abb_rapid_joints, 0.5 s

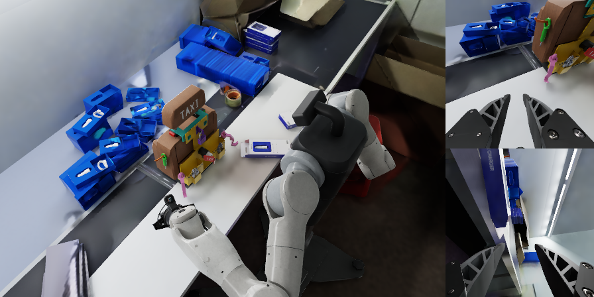R joints 53 82 -37 -64 -72 -39 -49, 103 -612 38, 87 -49 6, -12 -8 99, 52. L joints -33 28 45 -127 -60 40 -12, 368 325 165, 65 -29 -71, -42 -91 -1, 22. Camera -124 705 1227, 36 -53 -77, -83 -56 0
T_ROB_R: MoveAbsJ [53.4,82.1,-37.3,-63.9,-72.2,-39.2,-48.5], vmax, fine, tool0;
T_ROB_R: g_MoveTo 52.1;
T_ROB_L: MoveAbsJ [-33.1,27.8,45.1,-126.6,-59.6,40.2,-11.6], vmax, fine, tool0;
T_ROB_L: g_MoveTo 22.1;

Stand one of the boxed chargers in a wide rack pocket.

T_ROB_R: MoveAbsJ [49.6,76.0,-46.1,-57.0,-87.2,-38.8,-64.8], vmax, fine, tool0;
T_ROB_R: g_MoveTo 51.9;
T_ROB_L: g_MoveTo 22.5;
